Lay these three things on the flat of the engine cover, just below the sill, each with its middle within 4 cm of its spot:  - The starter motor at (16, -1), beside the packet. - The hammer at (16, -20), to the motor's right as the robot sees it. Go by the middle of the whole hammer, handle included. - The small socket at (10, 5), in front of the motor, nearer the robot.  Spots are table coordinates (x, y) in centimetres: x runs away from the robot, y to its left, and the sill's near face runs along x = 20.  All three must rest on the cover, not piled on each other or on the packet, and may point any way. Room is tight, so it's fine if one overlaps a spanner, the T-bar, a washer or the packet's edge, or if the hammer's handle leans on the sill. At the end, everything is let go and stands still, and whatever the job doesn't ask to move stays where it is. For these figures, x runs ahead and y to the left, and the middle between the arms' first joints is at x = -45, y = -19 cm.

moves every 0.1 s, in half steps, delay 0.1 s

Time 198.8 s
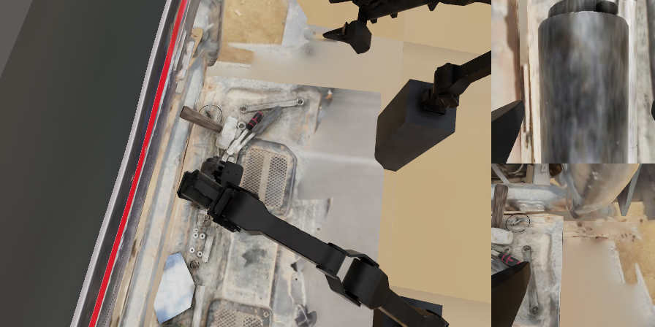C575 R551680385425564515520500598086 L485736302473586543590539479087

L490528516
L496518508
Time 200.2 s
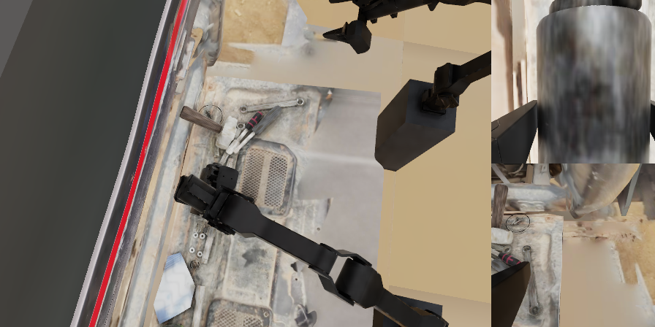C575 R551680385425564515520500598086 L483740298474587541591537479066

L502430477505502509490
L495444491505502509490
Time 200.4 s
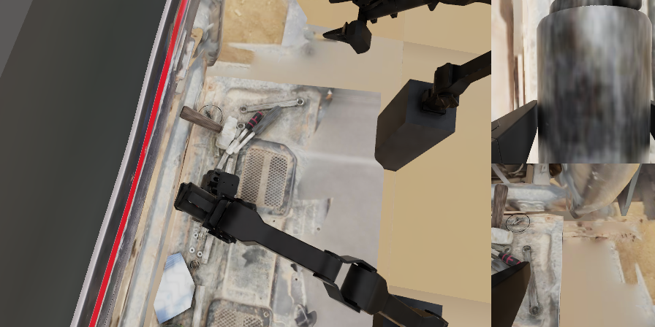C575 R551680385425564515520500598086 L484735295474587541591536480065

L496464501505500506490
L495472504504500507490
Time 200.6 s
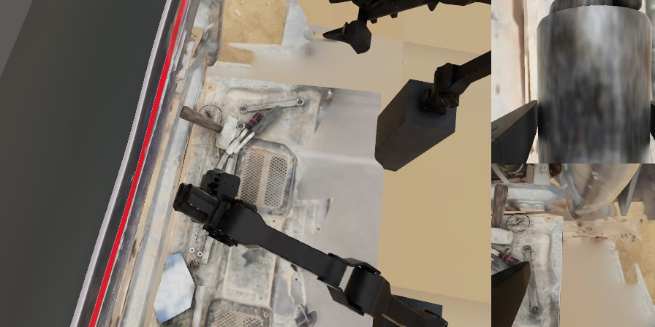C575 R551680385425564515520500598086 L484732294474587542591537480065

L497474505504500507490
L494474502504500505490
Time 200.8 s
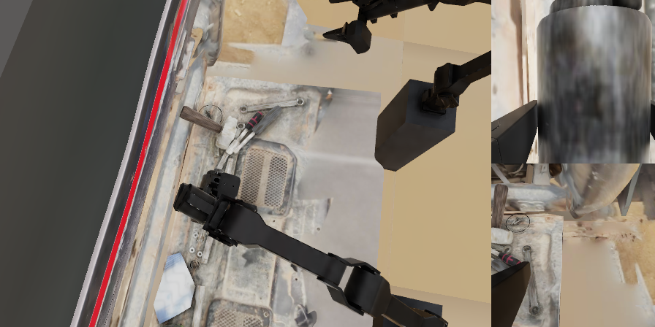C575 R551680385425564515520500598086 L484733294474587541591537480065

L494470505505500506490
L495478504502500506490
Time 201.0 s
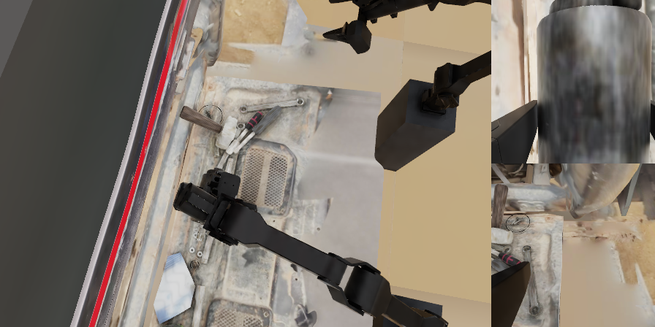C575 R551680385425564515520500598086 L484731294473587542590538480065

L498494501
hold
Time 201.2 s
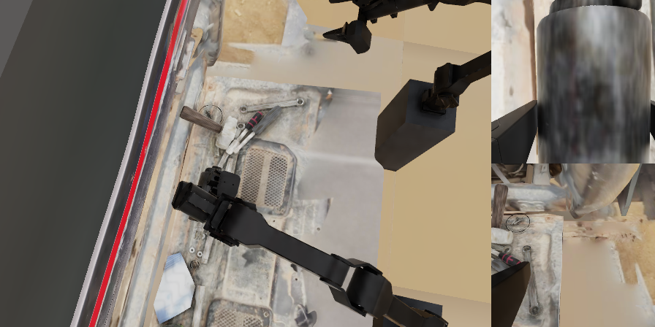C575 R551680385425564515520500598086 L483730295471586543590540480065

hold
L498496501
